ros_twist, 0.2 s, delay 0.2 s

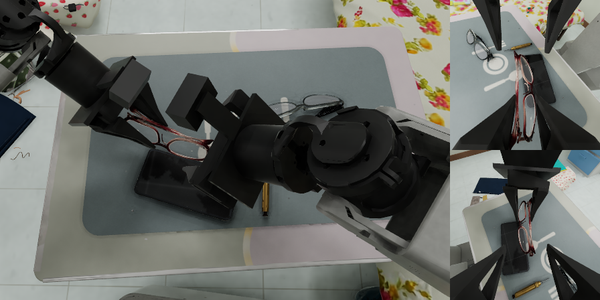R 436 41 107, 22 67 -71, 95 -32 -1, 71. L 458 119 70, -29 -66 -70, -94 34 8, 33. Camera 320 -7 494, 28 5 -96, 13 -99 -2

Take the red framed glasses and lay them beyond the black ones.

right_twist: {linear: {x: 0.000, y: -0.002, z: 0.000}, angular: {x: 0.00, y: 0.00, z: 0.00}}
right_gripper: {position: 0.072}
left_twist: {linear: {x: -0.004, y: -0.002, z: -0.004}, angular: {x: 0.00, y: 0.00, z: 0.00}}
left_gripper: {position: 0.028}
